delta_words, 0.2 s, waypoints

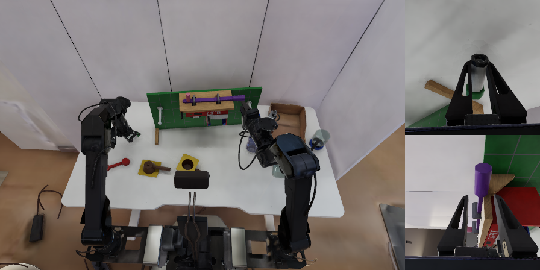R 161 733 645, -32 -1 95, 1 100 2, 34. L -346 943 625, 5 100 6, -78 1 62, 20. Camera 992, 0 82 57, 100 0 0

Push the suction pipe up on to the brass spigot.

R right 0 open 1 L right 3 up 2 tipaway 1 cw 2 close 20
